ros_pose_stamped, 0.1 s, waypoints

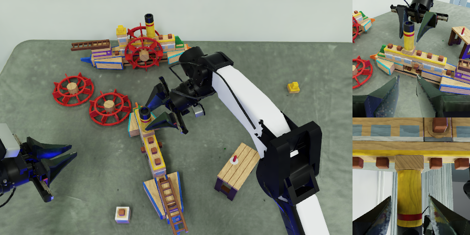R 399 66 150, -28 82 -50, -94 -33 -1, 42. L 275 212 208, 60 -70 -40, -76 -65 0, 20. Camera 5 -8 708, 58 0 -81, 1 -100 0
right_pose: {position: {x: 0.3994, y: 0.0661, z: 0.1501}, orientation: {x: -0.708, y: 0.500, z: 0.404, w: 0.293}}
right_gripper: {position: 0.0418}
left_pose: {position: {x: 0.2751, y: 0.2125, z: 0.2075}, orientation: {x: 0.761, y: -0.348, z: 0.497, w: 0.230}}
left_gripper: {position: 0.0195}

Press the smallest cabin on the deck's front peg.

right_pose: {position: {x: 0.4001, y: 0.0601, z: 0.1497}, orientation: {x: -0.709, y: 0.504, z: 0.403, w: 0.286}}
right_gripper: {position: 0.0423}
left_pose: {position: {x: 0.2812, y: 0.2160, z: 0.2048}, orientation: {x: 0.761, y: -0.351, z: 0.494, w: 0.230}}
left_gripper: {position: 0.0191}
